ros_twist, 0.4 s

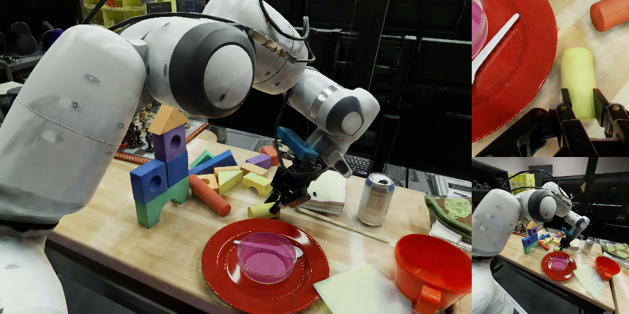R 533 -108 31, -48 42 -77, 66 75 0, 28. Camera -79 -352 522, 76 44 -48, 51 -86 2

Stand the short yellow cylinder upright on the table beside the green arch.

twist: {linear: {x: 0.000, y: -0.001, z: 0.073}, angular: {x: -0.09, y: -0.11, z: 0.21}}
gripper: {position: 0.000}
